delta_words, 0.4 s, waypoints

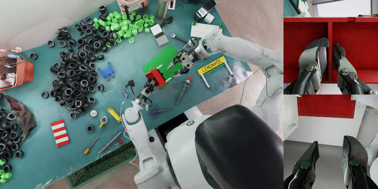R 141 901 150, -78 37 -51, 60 19 -77, 35. L 72 1060 134, 54 -1 84, 11 -99 -8, 5. Camera 1265, 0 100 4, 100 0 0

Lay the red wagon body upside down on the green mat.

R right 6 down 123 away 32 tipaway 4 cw 5 tipright 11 close 1 L right 0 close 5
